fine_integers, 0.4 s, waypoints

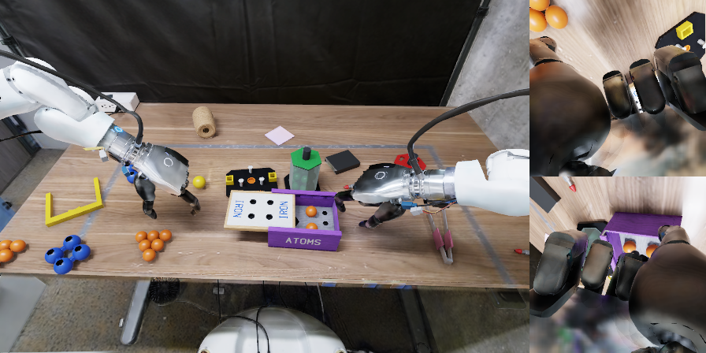R 399 -172 106, 8 12 -99, -70 -70 -14, 38, tips -24 -137 241, -23 -188 243, -3 -138 146, 20 -138 142, 36 -148 131. L 417 248 101, -4 12 -99, 23 -97 -12, 75, tips -38 125 232, -39 211 233, -6 148 137, 11 154 131, 27 162 117. Camera 30 23 631, 68 1 -73, 1 -100 -1
39889,-17225,10596,-27702,11505,-487,3756,-2376,-13691,24149,-2257,-18826,24275,-305,-13845,14588,2013,-13765,14181,3609,-14785,13053,41693,24750,10110,-30014,-3528,377,7458,-3782,12535,23238,-3895,21142,23271,-605,14819,13677,1072,15435,13058,2720,16206,11739

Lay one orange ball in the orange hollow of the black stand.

40642,-9738,9484,-27225,9475,3278,3621,-2378,-13688,24150,-2259,-18831,24276,-304,-13842,14591,2013,-13765,14180,3609,-14785,13053,38576,31553,6059,-29641,-1147,49,7804,-3782,12537,23239,-3889,21126,23272,-603,14816,13681,1067,15443,13048,2720,16206,11739
